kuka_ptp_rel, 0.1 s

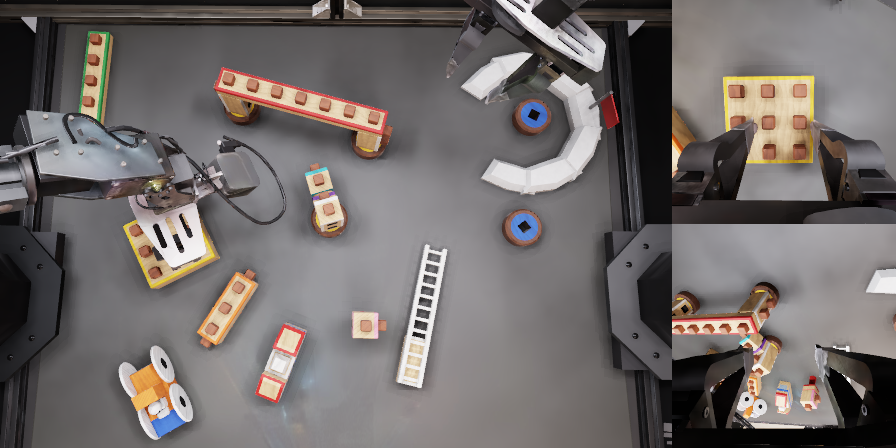R joints -50 3 11 22 72 61, 238 -152 190, -15 36 -92, -47 -85 -26, 50. L joints 22 7 33 0 65 -5, 96 228 50, -12 22 -97, 90 44 -1, 53. Camera 3 0 712, 14 0 -99, 0 -100 0

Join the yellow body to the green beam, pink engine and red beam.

R: GRIP(50.7)
L: PTP_REL {A1 -0.04, A2 0.01, A3 0.03, A4 0.13, A5 -0.08, A6 0.00}
L: GRIP(13.7)
